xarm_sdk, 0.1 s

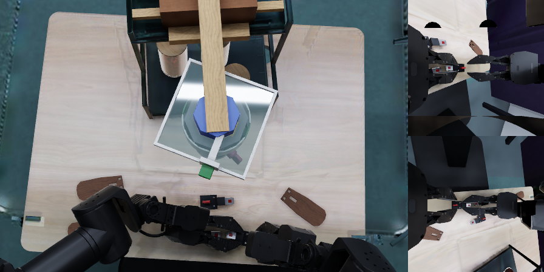R 169 -72 53, 5 37 -93, 99 -15 0, 29. L 178 -18 19, -12 -79 -60, -99 15 0, 20. Camera 167 53 1206, 20 1 -98, 6 -100 0
right.set_servo_cartesian([168.5, -71.5, 53.0, -179.9, -21.8, 81.5])
right.set_gripper_position(229)
left.set_servo_cartesian([177.9, -18.3, 19.0, 179.9, -52.9, -98.6])
left.set_gripper_position(158)

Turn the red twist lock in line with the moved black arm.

right.set_servo_cartesian([170.6, -69.5, 43.0, -180.1, -21.8, 82.3])
right.set_gripper_position(201)
left.set_gripper_position(39)
